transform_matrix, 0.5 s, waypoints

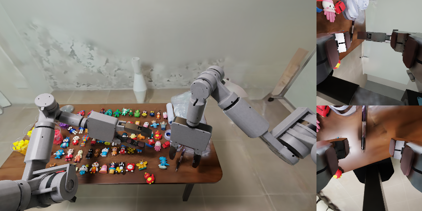R 435 -125 73, -1 1 -100, -40 -92 -1, 101. L 490 62 169, -11 -94 -32, -3 -32 95, 102. Base. Camera 60 1 801, 73 0 -68, 0 -100 -1
right matrix: 0.917 -0.399 -0.005 0.435 -0.399 -0.917 0.008 -0.125 -0.008 -0.005 -1.000 0.073; gripper: 0.101
left matrix: 0.994 -0.030 -0.108 0.490 -0.112 -0.316 -0.942 0.062 -0.006 0.948 -0.317 0.169; gripper: 0.102
base: 0.000 0.000 0.000

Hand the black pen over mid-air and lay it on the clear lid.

right matrix: 0.898 -0.440 0.004 0.432 -0.440 -0.898 0.000 -0.107 0.004 -0.002 -1.000 0.054
left matrix: 0.994 -0.029 -0.110 0.489 -0.113 -0.317 -0.942 0.062 -0.007 0.948 -0.318 0.168
